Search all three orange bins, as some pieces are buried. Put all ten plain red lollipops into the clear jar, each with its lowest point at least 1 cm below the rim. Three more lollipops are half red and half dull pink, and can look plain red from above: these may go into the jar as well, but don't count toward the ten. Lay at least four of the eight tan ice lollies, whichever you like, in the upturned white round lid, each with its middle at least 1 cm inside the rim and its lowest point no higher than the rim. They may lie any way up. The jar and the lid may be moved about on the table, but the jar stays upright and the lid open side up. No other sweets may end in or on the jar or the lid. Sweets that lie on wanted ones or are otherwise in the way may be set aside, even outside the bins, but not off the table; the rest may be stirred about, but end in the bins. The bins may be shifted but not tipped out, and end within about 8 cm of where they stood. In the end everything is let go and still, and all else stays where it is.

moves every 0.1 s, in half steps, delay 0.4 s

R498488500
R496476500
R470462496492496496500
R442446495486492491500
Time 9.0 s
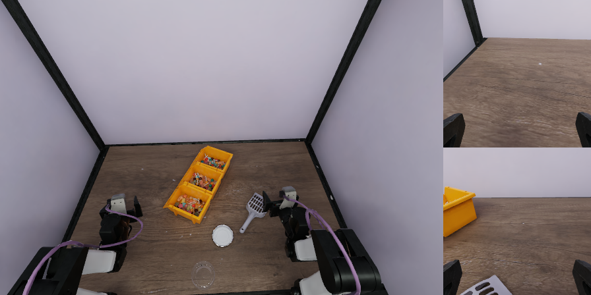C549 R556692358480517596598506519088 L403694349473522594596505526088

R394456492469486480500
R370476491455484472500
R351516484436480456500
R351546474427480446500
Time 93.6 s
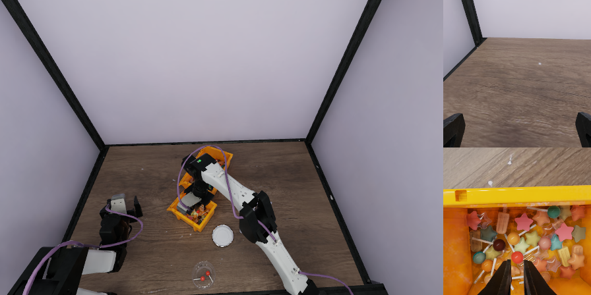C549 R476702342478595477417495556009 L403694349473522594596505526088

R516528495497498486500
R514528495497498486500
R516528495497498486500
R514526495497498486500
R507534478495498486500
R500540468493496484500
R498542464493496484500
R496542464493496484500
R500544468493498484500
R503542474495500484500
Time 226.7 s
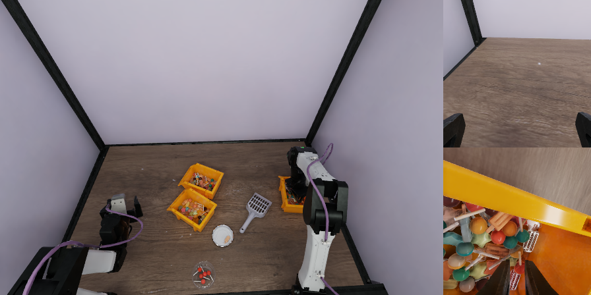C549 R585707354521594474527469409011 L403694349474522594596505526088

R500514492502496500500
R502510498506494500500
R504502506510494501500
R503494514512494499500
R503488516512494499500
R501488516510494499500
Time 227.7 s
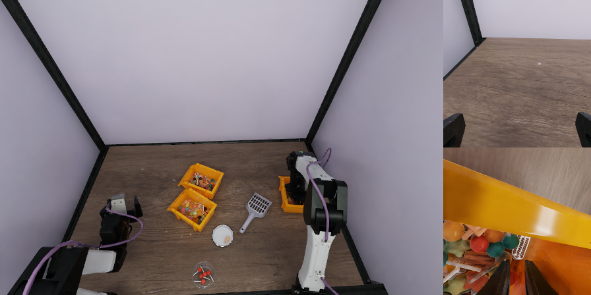C549 R585711350521593470527465410011 L403694349474522594596505526088

R499488514510496501500
R499488514510496501500
R499488514510494501500
R499488512508496500500
R499488510508496500500
R500492506504496500500
R500492506
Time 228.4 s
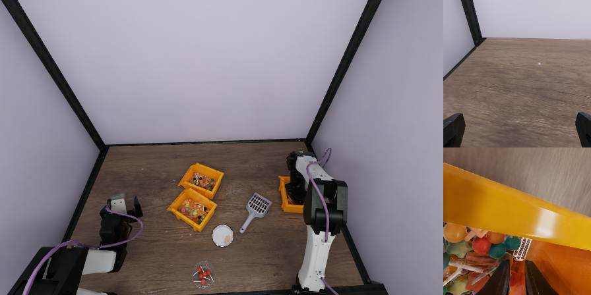C549 R585711350522593471527466410011 L403694349474522594596505526088

R500492506
R500492506
R500492504
R500492506
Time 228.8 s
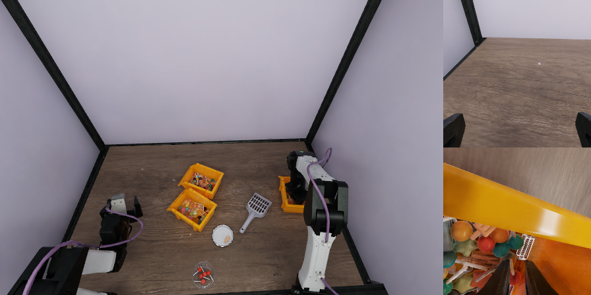C549 R586710351522594472528467410011 L403694349474522594596505526088

R500492506
R500492506
R500492506
R500492506
R500492504
R500492506
R500494504
R500496504
R500496504
R500496504
R500496504
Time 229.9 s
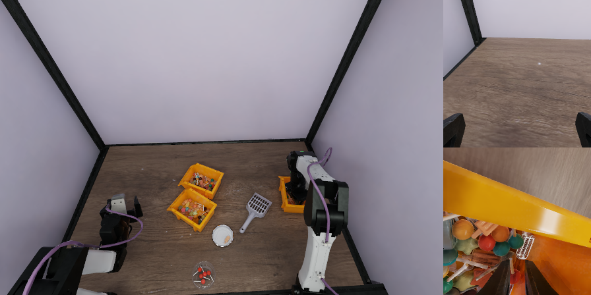C549 R586710351522594473528468410011 L403694349474522594596505526088

R500496504
R500496504
R500496504
R500498504
R500498504
R500506504
R498514504
R498522504
R498530500
R498530496
R498526494
R496522496498500502500
R496522494
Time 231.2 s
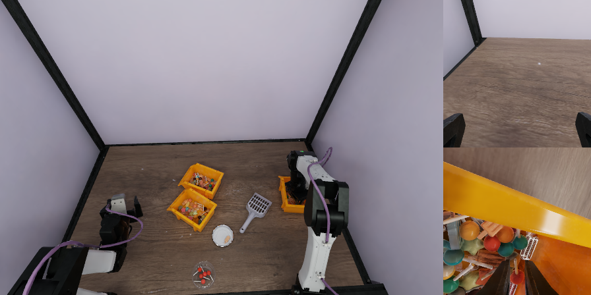C549 R586710352522594476529470409011 L403694349474522594596505526088

R496520492
R496518492
R496518492
R496518492
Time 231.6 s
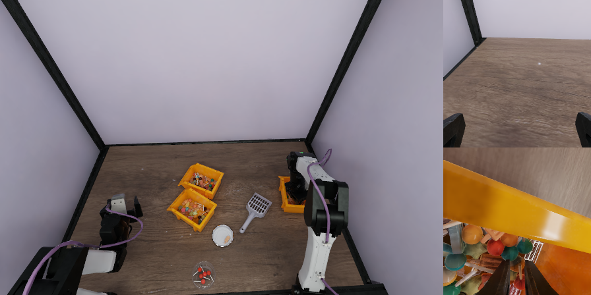C549 R586712353522595476529471409011 L403694349474522594596505526088

R496518492
R496518492
R496518492
R496518492494502502500
R496518492494502502495
R497518490494502502495
R496518492494502502495
R496520496
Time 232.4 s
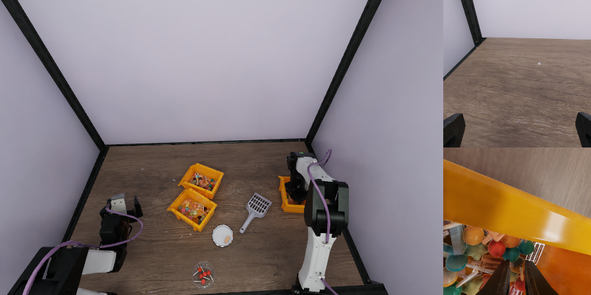C549 R586712353522595477529471409011 L403694349474522594596505526088

R496520496
R496520498
R498520498
R498520498
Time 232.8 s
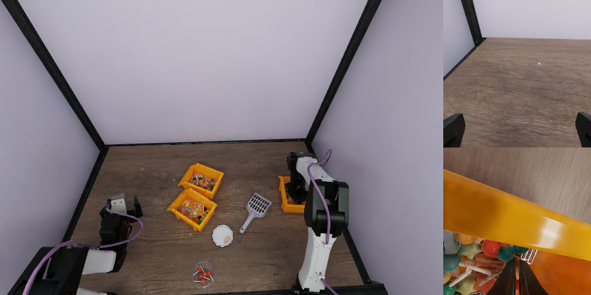C549 R586711351522594475529469409000 L403694349474522594596505526088

R498520500
R496520500
R496520500
R496520500
R498522500
R498520500
R496522500
R496520500
R496520500
R496520500
R496520500
R498520500
R498520500
R496520498
R496520498
R496520498
R496520498
R496520498
R496520498
R496520498
R498510500
R498500500498500502500
R498474506
R497448512502500500500
R491412520508500498500
R485380521512500499500
R481370519514502497500
R477366513518502497500
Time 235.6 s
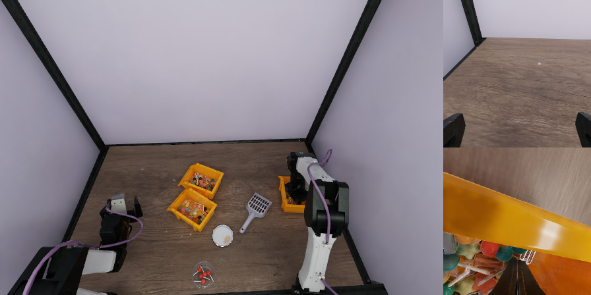C549 R586711352522594475529469409000 L403694349474522594596505526088

R480390501514502497500
R486410491510502499500
R495432490508504498500
R496446492506504498500
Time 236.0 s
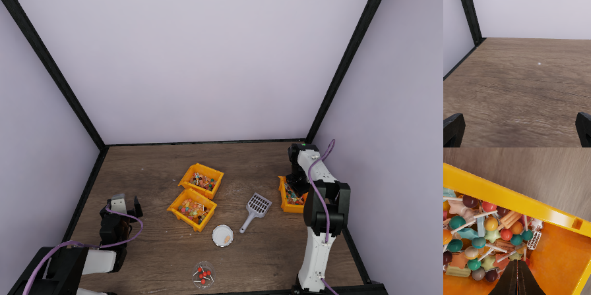C549 R584699358523596481529475408000 L403694349474522594596505526088

R496452494508504498500
R496452496508502498500
R498452498508502498500
R498452498508502498500
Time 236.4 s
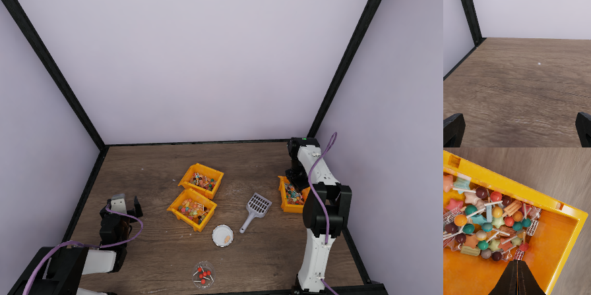C549 R583694358523596482529476407000 L403694349474522594596505526088

R498452498510502499500
R498454498510502499500
R498456498508502498500
R498454498508502498500
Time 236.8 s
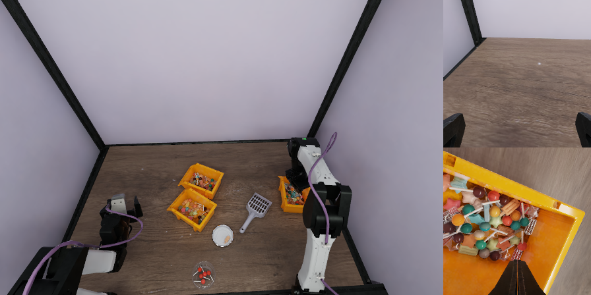C549 R583694357523596482529476407000 L403694349474522594596505526088

R498454498508502498500
R498454498508502498500
R498456498510502499500
R498456498510502499500
R498458498508502498500
R498462498508502498500
R498466498506502498500
R498470498506502498500
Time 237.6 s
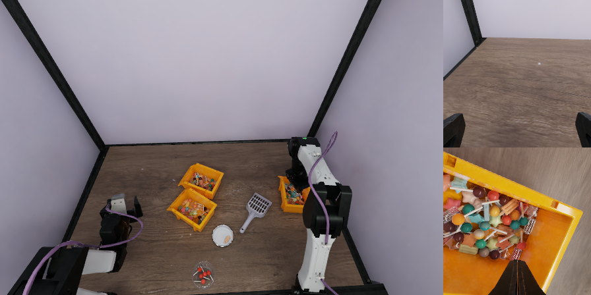C549 R583693357523596483529476407000 L403694349474522594596505526088

R498470498506500498500
R498470500506500498500
R498470500506500498500
R498470500506500498500
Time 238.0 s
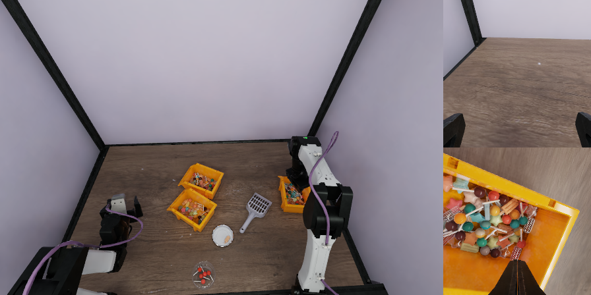C549 R583692357523596483528476407000 L403694349474522594596505526088

R498470500506500498500
R498470500506500498500
R498472500506500498500
R498478498
R500486498
R502496498
R502504500
R502506500
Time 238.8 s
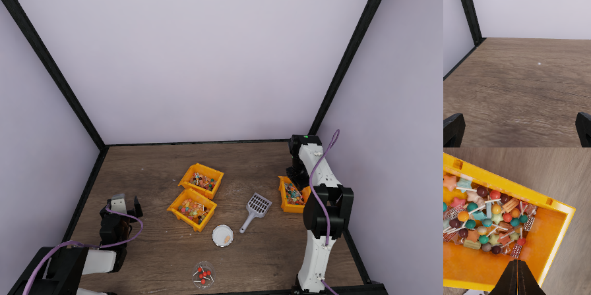C549 R583688357523596485528479407000 L403694349474522594596505526088

R502506500
R500510502500506500500
R500514502500510498500
R498522502498514498516
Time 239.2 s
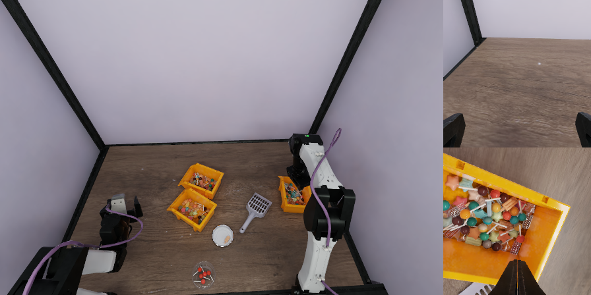C549 R582687357523596486528479406000 L403694349474522594596505526087

R498530502498514498516
R502548494490510499512
R509568488484508501500
R515588481476504503500
R519608477470504504500
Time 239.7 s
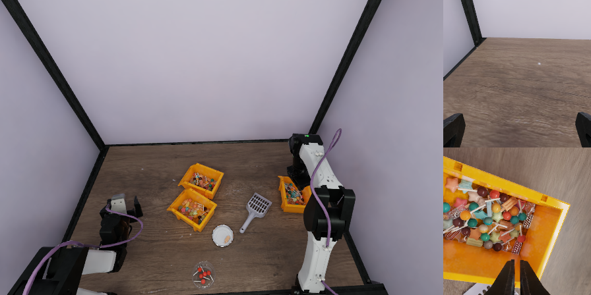C549 R582687357523596486524480405015 L403694349474522594596505526087

R519604479472502504500
R519592483476502505500
R513566487482500503500
R508550492488500503500
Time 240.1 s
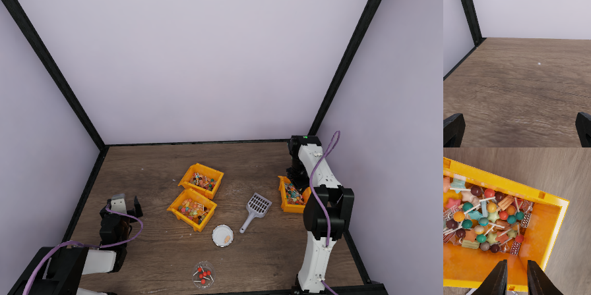C549 R582692355523595481522476406015 L403694349474522594596505526087

R506544492488498503500
R506544492488498503500
R507544490488498503500
R506542492488498503500
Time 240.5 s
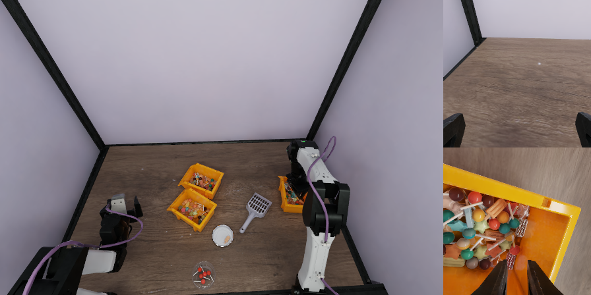C549 R584698354522594475520470407015 L403694349474522594596505526087

R506544492488498503500
R507544490488498503500
R507544490488498503500
R507542490488498503500
R507542490488498503500
R507542490488498503500
R507542490488498503500
R507542490488498503500
R507540490490498503500
R504528494492500502500
R502512498
hold
R500498504
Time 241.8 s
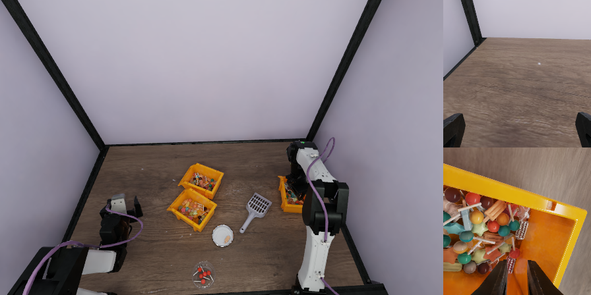C549 R584702353522593471521467408015 L403694349474522594596505526087

R500498504
R500498504
R500498504
R500498504
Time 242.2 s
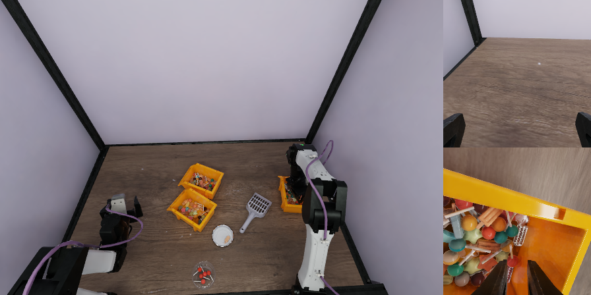C549 R585704352522593469521465409015 L403694349474522594596505526087

R500498504
R500496504
R500496504
R500494504
R500494504
R500504502
R500512500504498500500
R500518498
R500522494
R500518492
R500514496504498502500
R500514494
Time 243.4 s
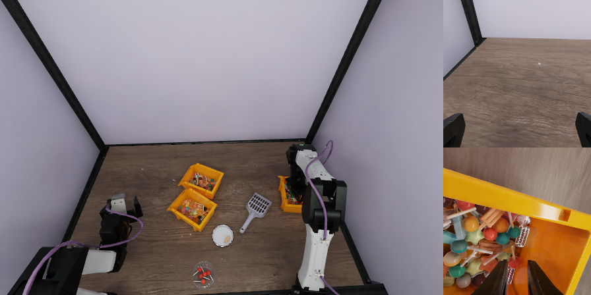C549 R585706353522593470522465409015 L403694349474522594596505526087

R500508496
R500502496
R500496498
R500494496
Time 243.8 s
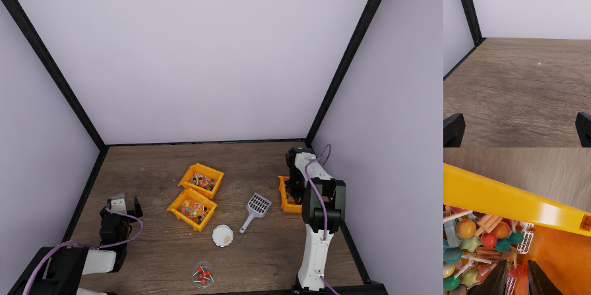C549 R585709352522593470523465409015 L403694349474522594596505526087

R498494494
R498492494
R498492494
R498488498
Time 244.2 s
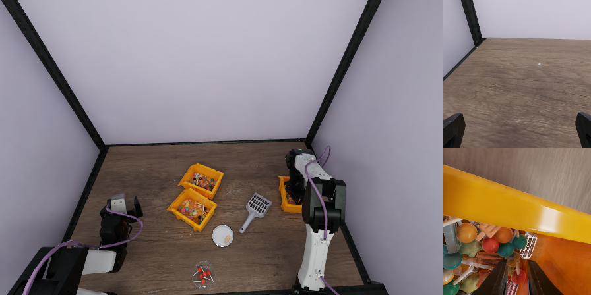C549 R585710352522593470523466409015 L403694349474522594596505526087

R498488498
R498488498
R498488498
R498488498
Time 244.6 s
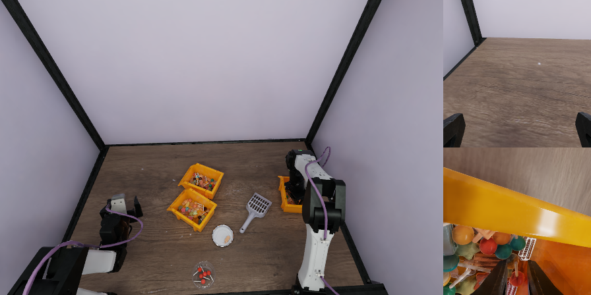C549 R585711351522593470523465409015 L403694349474522594596505526087

R498488498
R498488498
R498488498
R498488500
R498492502
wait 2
R498504500
R498504500
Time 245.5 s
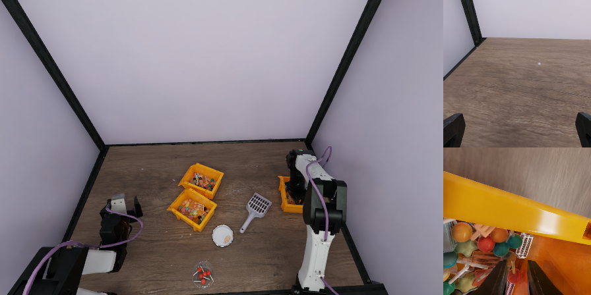C549 R585709351522593471523466409015 L403694349474522594596505526087

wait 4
R498510500
R498518500
R500524500
R500528500
R500524502
R500520502
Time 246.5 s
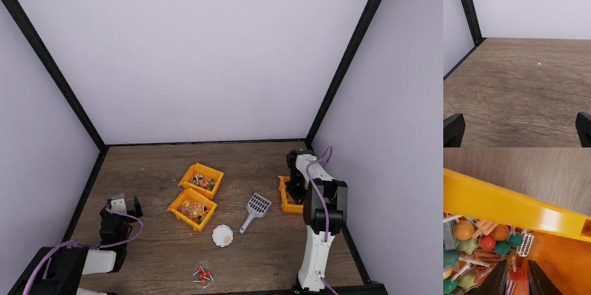C549 R585710351521593471523467408015 L403694349474522594596505526087

R500516504
R498516502
R498514500
R498514498
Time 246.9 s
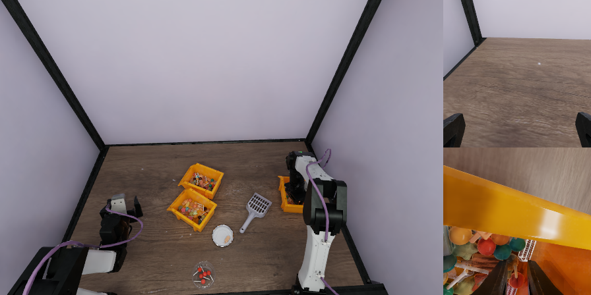C549 R585712351521594472523467408015 L403694349474522594596505526087

R498514498
R498514498
R498514498
R498514498
